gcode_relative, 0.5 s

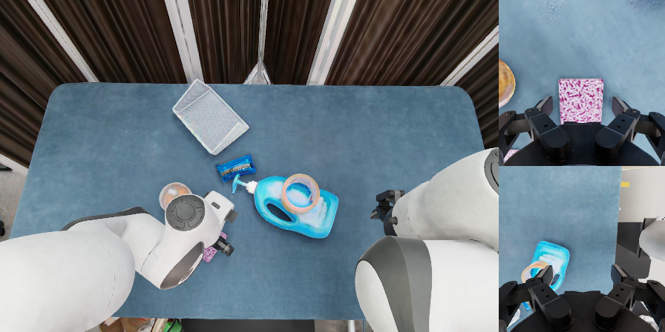R 323 -251 295, -3 1 -100, -100 0 3, 85. L 363 101 14, 0 0 -100, -56 -83 1, 85. Camera 245 -24 874, 36 3 -93, 1 -100 -2

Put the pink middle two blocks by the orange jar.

T2 G91 G1 X0.0 Y-0.5 Z85.0 A0.0 B0.1 C0.0 S85.0
